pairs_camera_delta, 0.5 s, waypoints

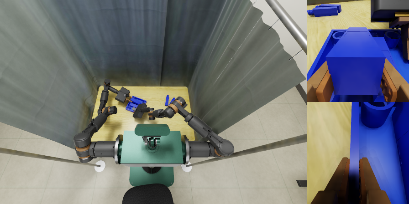R -191 97 1321, -62 13 77, 38 -82 44, 6. L -212 -21 1335, 87 47 15, -37 82 -44, 29. Camera 1233, 1 -48 -88

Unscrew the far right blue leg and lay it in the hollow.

R: position x=-2 y=+3 z=-2 rotation rx=-0.1 ry=-0.4 rz=-0.3 grip=-6 | L: position x=+10 y=+9 z=+10 rotation rx=+0.3 ry=-0.2 rz=+0.6 grip=-11
